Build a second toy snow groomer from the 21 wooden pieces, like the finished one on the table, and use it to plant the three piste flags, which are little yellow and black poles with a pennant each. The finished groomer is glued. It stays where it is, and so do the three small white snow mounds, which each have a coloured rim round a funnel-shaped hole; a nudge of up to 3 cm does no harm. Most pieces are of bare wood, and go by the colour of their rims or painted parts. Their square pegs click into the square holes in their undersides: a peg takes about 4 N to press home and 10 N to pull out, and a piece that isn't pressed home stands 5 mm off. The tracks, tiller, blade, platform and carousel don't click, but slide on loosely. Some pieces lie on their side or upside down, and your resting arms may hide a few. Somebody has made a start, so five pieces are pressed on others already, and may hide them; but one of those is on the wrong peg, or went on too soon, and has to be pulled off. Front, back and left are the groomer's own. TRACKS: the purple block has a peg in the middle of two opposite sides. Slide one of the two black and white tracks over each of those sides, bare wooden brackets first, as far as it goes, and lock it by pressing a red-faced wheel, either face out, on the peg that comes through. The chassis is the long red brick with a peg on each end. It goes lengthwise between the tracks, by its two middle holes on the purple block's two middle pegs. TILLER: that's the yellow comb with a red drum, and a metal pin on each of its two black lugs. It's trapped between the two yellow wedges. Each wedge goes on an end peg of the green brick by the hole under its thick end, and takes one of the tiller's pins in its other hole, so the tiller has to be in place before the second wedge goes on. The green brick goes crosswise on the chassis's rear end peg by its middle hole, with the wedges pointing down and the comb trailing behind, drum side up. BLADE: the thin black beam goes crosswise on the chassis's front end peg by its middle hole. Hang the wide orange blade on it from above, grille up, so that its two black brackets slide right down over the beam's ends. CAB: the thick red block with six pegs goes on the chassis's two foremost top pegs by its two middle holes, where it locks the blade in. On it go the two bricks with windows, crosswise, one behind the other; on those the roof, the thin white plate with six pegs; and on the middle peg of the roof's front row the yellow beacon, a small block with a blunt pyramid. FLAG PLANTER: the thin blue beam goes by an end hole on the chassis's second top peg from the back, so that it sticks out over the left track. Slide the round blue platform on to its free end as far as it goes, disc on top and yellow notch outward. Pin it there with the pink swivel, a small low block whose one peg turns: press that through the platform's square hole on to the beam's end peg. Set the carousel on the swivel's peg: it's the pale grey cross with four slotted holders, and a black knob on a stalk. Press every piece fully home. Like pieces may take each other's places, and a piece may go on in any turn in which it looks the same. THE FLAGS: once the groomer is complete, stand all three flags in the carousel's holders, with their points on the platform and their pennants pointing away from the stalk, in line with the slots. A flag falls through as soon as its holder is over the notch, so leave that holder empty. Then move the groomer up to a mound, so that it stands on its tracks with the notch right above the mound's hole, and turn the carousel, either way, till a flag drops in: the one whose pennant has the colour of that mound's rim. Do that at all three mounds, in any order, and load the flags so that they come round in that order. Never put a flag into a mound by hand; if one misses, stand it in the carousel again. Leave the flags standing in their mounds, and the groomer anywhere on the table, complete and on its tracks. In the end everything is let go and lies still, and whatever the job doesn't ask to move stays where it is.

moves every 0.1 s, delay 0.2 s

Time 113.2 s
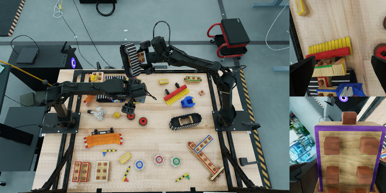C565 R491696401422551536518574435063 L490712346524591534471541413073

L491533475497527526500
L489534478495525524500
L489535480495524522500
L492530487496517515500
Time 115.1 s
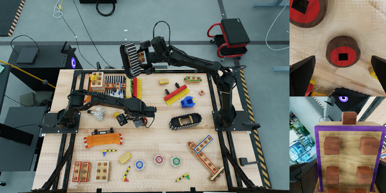C565 R491696401422551536518574435063 L482748333487597522413500450072

L498510503
L499505501
L500502501
L500501500500500500460
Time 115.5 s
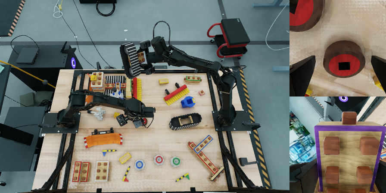C565 R491696401422551536518574435063 L482752334487597522413500450072

L500500500500500500460
L500500500500500500460
L500500500500500500460
L500500500500500500460
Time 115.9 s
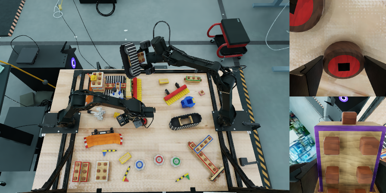C565 R491696401422551536518574435063 L482752334487597522413500450051

L500500500500500500460
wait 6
L499493500
L499485500
L501474501
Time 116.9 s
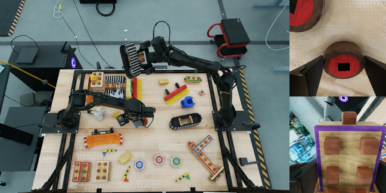C565 R491696401422551536518574435063 L482752334487597522413500450051

L501467503501500499490
L503456511503496493490
L504449519505493488490
L505444529507489481490
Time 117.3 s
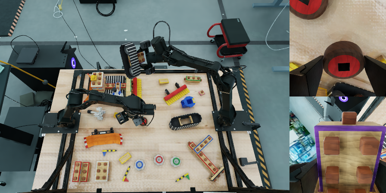C565 R491696401422551536518574435063 L482741335489597522414501450051

L504445535509486478490
L501447540511483475490
L497448542512481473490
L492449544512480471490
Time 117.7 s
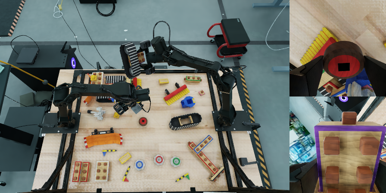C565 R491696401422551536518574435063 L484720347509594532427528438051

L489450545512479471490
L484454544512478471490
L482457543512478470490
L484468537510482476490
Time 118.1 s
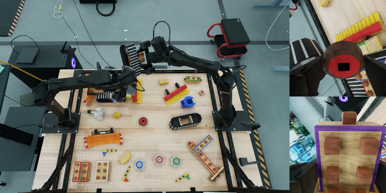C565 R491696401422551536518574435063 L481700364532579552464562430051

L489477530508486481490
L495487523505490487490
L499493520504493490490
L502497517502495494490
